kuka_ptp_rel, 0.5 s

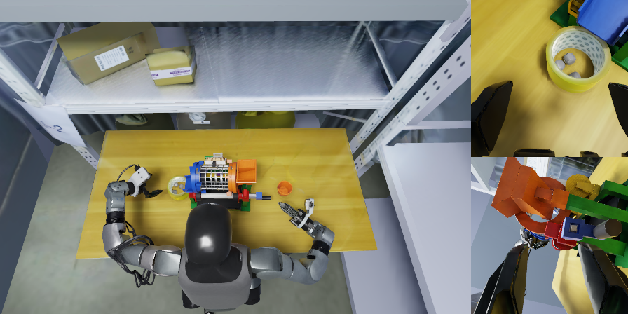R joints -5 -49 -20 22 72 62 81, 221 -232 144, 61 79 10, 26 -7 -96, 39. L joints -33 76 -10 21 -35 19 -70, 312 265 124, 44 -61 -66, -81 -59 0, 80. Camera -82 -38 1116, 46 -2 -89, 0 -100 2

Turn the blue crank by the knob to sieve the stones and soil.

END
